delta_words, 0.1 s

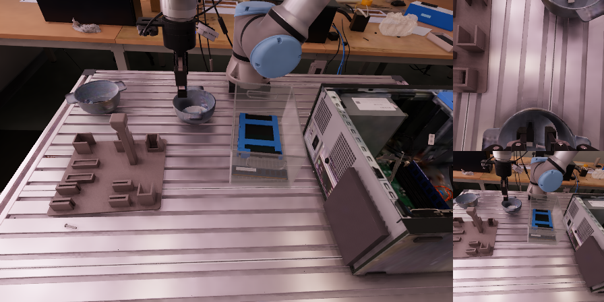R -100 371 570, -3 100 -6, -12 6 99, 26. Camera 466, 4 73 68, 100 -5 0

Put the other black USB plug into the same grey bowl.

R right 27 down 9 near 4 tipnear 1 close 1
